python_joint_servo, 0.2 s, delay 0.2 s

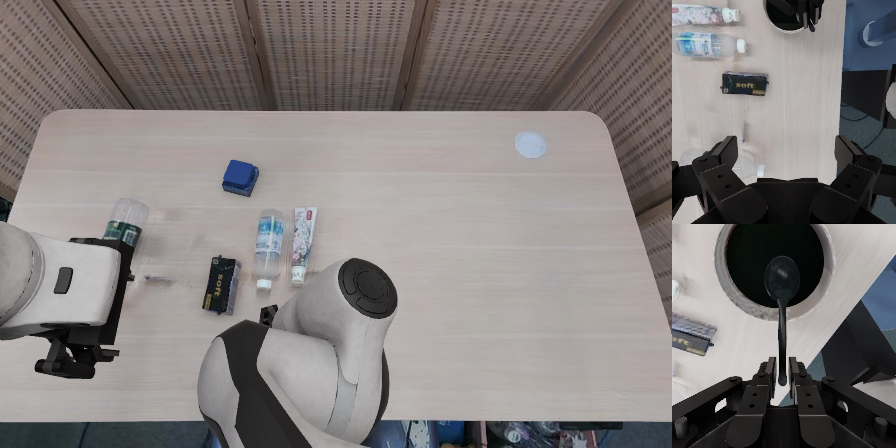R joints 21 -1 22 -149 55 147 17, 298 97 138, -17 44 -88, -92 -39 -2, 12. L joints 0 -42 1 -153 0 112 45, 332 256 320, 1 -1 -100, -100 -3 -1, 85. Camera 266 -16 808, 37 1 -93, 4 -100 0
right.servo_j([0.359, -0.015, 0.385, -2.604, 0.958, 2.566, 0.298])
right.gripper.move(0.012)
left.servo_j([0.008, -0.725, 0.012, -2.668, -0.004, 1.957, 0.780])
left.gripper.move(0.085)

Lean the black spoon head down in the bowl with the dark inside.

right.servo_j([0.269, 0.195, 0.333, -2.527, 1.244, 2.429, -0.127])
right.gripper.move(0.000)
